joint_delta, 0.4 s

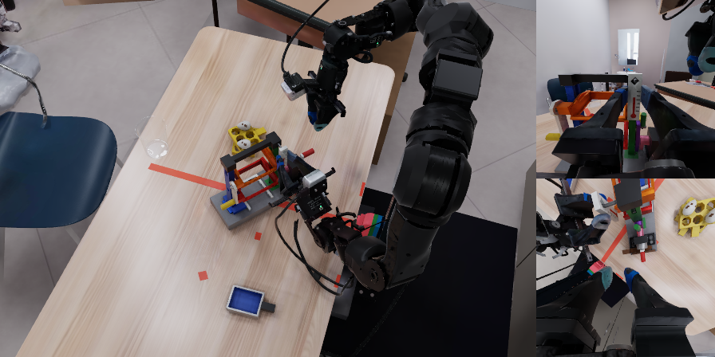R joints 41 55 -54 120 75 -16 -76, 222 -90 224, 8 37 -92, 60 -76 -25, 19. L joints -2 -16 48 60 -15 0 -61, 267 -6 188, 72 -59 36, -64 -77 0, 17. Camera 99 646 1151, 16 -52 -84, -95 -30 0

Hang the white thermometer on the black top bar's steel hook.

R498500498504499495500501 L489517501485501503505483
